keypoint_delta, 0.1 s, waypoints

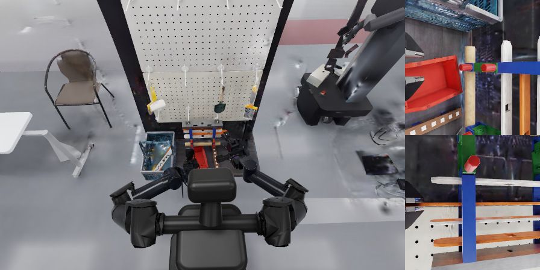R 137 1084 752, -37 0 93, 0 -100 0, 5. L -81 1159 608, -3 64 77, 100 1 3, 25. Camera 1342, -1 82 57, 100 1 0

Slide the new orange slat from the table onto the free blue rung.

R488501499502496500502505500 L500500500505501500496501499
